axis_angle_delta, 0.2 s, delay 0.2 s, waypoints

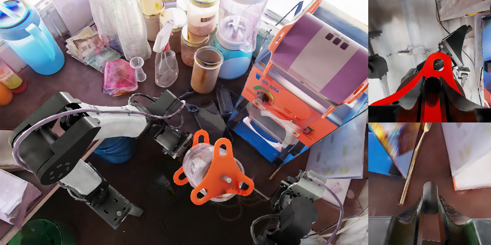R 350 -192 44, 89 9 -45, 10 -99 2, 18. L 244 39 78, 9 -85 -51, 98 -1 19, 17. Camera 77 -30 798, 30 23 -92, 61 -79 0

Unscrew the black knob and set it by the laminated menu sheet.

right position: 5.5 -0.6 -1.6; rotation: 0.17 -0.74 -0.64 5.8; gripper: 0.0
left position: -2.0 -1.3 0.0; rotation: -0.40 0.89 -0.23 13.7; gripper: 0.0
